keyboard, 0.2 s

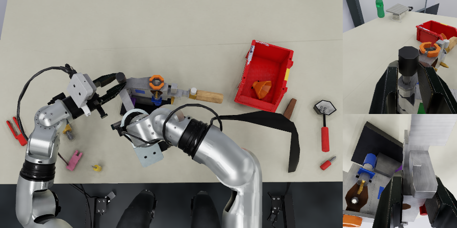R -82 698 166, -12 96 25, -91 0 -42, 20. L -117 641 250, 80 14 58, 58 5 -82, 20. Camera 823, 0 97 26, 100 0 0

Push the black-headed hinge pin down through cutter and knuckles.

R> f2 s1 i1 x15 L> f3 w1 k1 x14
